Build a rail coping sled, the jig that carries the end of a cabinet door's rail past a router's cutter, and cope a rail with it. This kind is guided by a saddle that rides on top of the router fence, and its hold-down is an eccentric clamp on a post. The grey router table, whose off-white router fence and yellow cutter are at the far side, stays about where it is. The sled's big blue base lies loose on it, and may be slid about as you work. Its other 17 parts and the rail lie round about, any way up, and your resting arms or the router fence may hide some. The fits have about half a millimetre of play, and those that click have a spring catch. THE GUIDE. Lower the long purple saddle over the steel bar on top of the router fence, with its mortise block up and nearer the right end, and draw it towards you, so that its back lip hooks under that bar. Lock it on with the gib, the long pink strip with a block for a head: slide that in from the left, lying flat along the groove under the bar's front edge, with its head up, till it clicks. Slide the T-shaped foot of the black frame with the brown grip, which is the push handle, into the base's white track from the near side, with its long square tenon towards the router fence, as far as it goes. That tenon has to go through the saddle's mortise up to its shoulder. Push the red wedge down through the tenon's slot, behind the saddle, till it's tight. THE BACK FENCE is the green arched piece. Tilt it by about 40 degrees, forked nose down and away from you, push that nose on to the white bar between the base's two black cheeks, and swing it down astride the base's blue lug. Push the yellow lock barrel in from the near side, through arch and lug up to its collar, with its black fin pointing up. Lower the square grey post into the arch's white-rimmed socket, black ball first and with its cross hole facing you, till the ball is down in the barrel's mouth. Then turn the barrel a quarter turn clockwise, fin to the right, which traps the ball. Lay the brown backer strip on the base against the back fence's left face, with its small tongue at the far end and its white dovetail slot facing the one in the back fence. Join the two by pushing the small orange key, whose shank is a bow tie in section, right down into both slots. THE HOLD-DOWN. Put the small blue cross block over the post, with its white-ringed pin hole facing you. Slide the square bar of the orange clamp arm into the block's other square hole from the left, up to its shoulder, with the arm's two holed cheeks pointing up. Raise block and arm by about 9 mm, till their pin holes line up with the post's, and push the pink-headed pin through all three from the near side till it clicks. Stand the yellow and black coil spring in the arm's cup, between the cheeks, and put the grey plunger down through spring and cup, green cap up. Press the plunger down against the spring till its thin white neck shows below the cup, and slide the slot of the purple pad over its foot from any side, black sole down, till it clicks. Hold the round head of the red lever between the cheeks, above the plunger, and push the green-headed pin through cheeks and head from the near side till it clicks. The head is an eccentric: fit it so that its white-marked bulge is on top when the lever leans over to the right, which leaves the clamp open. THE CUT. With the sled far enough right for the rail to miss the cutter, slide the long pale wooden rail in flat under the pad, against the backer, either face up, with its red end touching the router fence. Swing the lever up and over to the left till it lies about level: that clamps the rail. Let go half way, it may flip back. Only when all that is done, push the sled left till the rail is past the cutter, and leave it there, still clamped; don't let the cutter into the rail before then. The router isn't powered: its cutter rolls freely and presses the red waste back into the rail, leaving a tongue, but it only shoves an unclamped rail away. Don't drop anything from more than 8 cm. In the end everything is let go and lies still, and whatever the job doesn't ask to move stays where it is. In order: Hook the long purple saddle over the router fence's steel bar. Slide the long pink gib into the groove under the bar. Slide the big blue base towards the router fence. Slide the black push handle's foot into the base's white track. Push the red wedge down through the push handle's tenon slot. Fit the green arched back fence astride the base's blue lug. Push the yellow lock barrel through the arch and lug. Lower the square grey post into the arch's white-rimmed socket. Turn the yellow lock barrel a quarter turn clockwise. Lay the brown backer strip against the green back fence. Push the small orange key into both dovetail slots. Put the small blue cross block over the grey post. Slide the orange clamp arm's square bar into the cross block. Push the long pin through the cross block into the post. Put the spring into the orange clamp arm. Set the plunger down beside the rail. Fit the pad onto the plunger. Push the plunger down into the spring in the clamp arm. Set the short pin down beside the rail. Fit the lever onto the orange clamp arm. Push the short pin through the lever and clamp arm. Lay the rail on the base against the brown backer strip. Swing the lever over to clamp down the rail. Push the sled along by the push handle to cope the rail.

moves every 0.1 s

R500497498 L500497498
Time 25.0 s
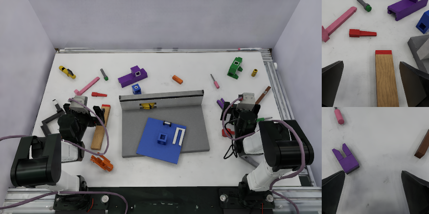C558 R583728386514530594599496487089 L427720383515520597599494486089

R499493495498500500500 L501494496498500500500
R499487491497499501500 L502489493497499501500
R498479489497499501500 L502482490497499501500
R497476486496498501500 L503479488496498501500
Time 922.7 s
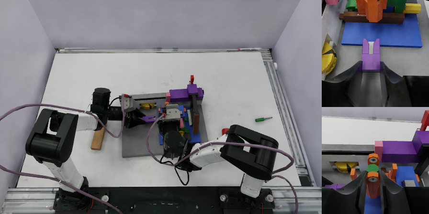C558 R506703370492500600600497508019 L484721369596524510510501401027

L510500497499502498490
L509502497498502499490
L507502497
L506502497
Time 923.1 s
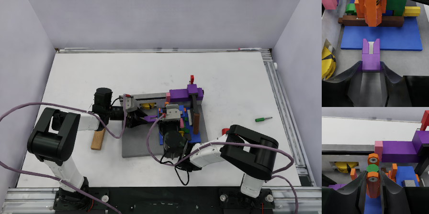C558 R506702370492500600600497508019 L486721369597523510509502400027

L504502497
L504501497
L504502497
L504502497
L504502497
L504502497
L503502497
L503502497
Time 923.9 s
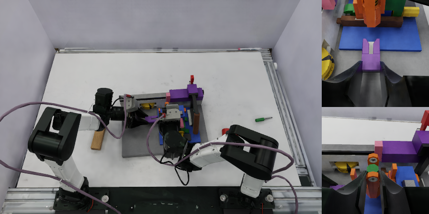C558 R506703370492500600600497508019 L487721369597523509509501400027

L502500498
hold
R500504500
R500507501
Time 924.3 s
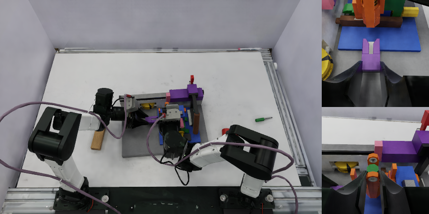C558 R506703370492500600600498508019 L487721368597523509509500400027

R500508501
R499510500
R499509500
R499508500
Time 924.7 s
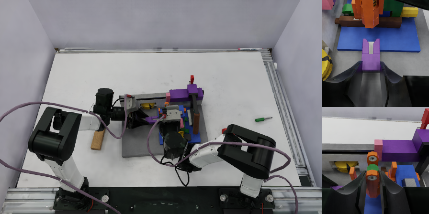C558 R506703370492499600600498507019 L487721368597523508509500400027

R499508500
R499508500
R499508500
R499508500
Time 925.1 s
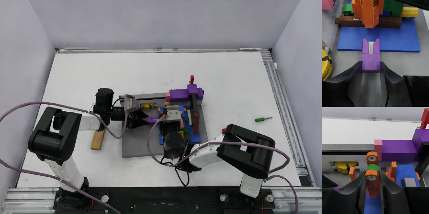C558 R506703370493499600600499507019 L487721368597523508509500400028

R499508500
R499508500
R499507500
R499506500
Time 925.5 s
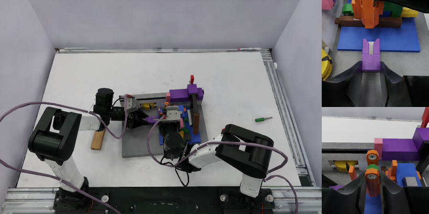C558 R506705370493500600600498507019 L487721368597523508509500400028

R499504500
R499503500
R499503500
R499503500
R499503500
R499502500
R499502500
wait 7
L503500501
L505501502500501499490
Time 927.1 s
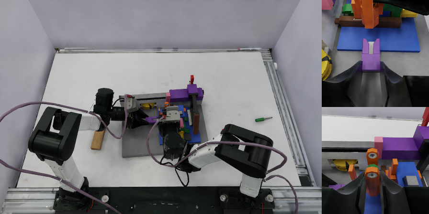C558 R506705370493500600600498507019 L487721368597523508508500400028

L506501502
L507502504
L508503504501500498490
L507503505
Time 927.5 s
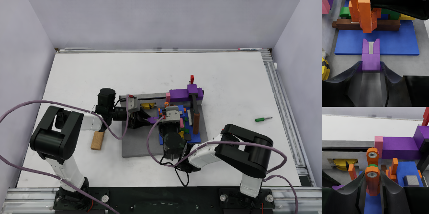C558 R506706370493500600600497508019 L490722368597522507507499400028

L507503505
L507503505501500499490
L507503505
L506504505501500499490
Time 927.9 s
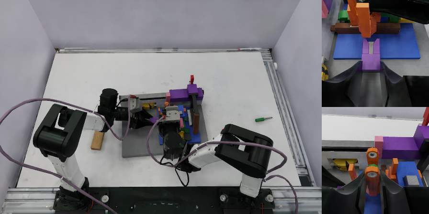C558 R506706370492500600600497508019 L492722368598521505505500400028

L504503506
L502502506
L501501506
L501501505
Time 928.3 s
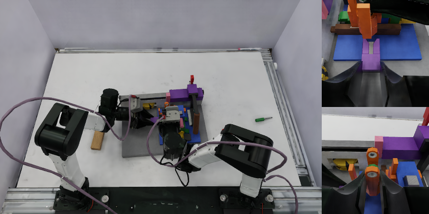C558 R506706370492500600600497508019 L492722368598520505505500400028

L501502504
L501502504
L500502504
L500503504
L500503504
L500503504
L500503504
L500503504
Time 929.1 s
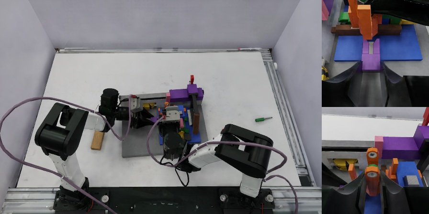C558 R506706370492500600600497508019 L493722369598520505505500400028

L500502504
L500501503
L500499502
hold
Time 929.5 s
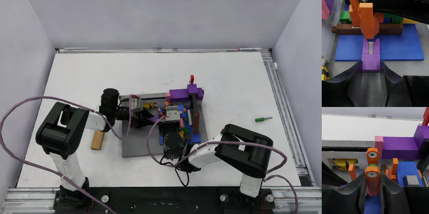C558 R506706370492500600600497508019 L493723369598520506506500400028

hold
hold
hold
L500499501501500499490
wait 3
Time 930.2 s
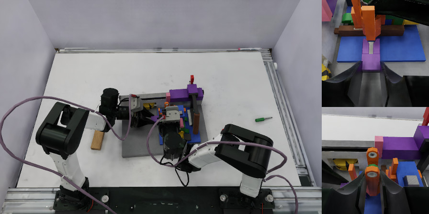C558 R506706370492500600600497508019 L493722370598519506506502400028

hold
L500502499
L500501498
L500501498
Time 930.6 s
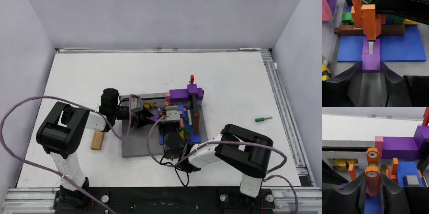C558 R506706370492500600600497508019 L493722370598519506506502400028

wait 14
L502500498499499499490
L505500498
L505500499
L506500500
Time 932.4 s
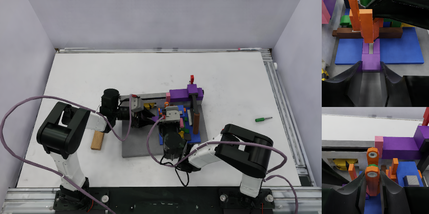C558 R506706370492500600600497508019 L494722369598518505505501400027

L506500502
L505497503
L504495504
L503493505501497501490
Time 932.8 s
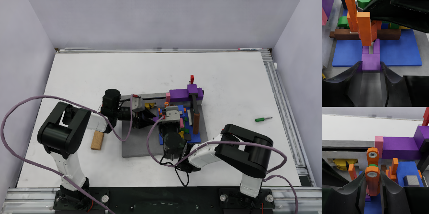C558 R506706370492500600600497508019 L495722368598518505505499400027

L504492505501497501490
L504492505
L503491505
L504491504
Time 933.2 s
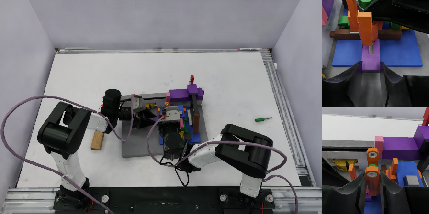C558 R506706370492500600600497508020 L495722368598519506506499400027

L505491504
L506491505
L508491504
L510491504
